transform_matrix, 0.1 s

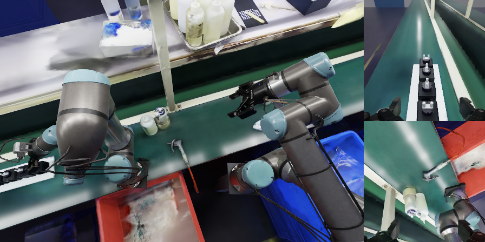R 234 -162 392, -3 66 -75, -97 17 19, 88. L 33 748 191, -24 77 -58, 95 30 0, 88. Camera -100 2 1018, 39 3 -92, 3 -100 -2
right matrix: -0.254 -0.967 -0.033 0.234 -0.733 0.170 0.659 -0.162 -0.631 0.192 -0.752 0.392; gripper: 0.088
left matrix: -0.180 0.953 -0.242 0.033 0.555 0.302 0.775 0.748 0.812 0.005 -0.584 0.191; gripper: 0.088

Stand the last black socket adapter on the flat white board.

done
